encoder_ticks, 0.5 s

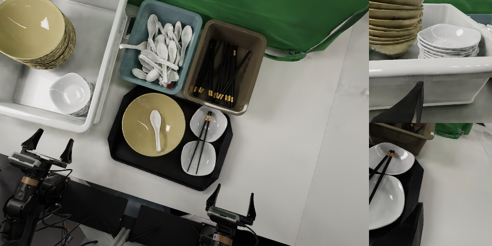R joints -4 15 -5 0 19 -10, 194 -311 147, 90 -7 -43, 6 -96 27, 100. L joints 3 -1 2 -9 17 5, 184 294 144, 97 -1 -25, -2 -100 -2, 100. Camera 301 -111 966, 7 2 -100, 30 -95 0
2001,2219,1989,2046,2259,1929,100,2086,2036,2072,1947,2242,2109,100

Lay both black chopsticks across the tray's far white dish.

2130,2574,1774,1922,2387,2183,78,2086,2036,2072,1947,2242,2109,100
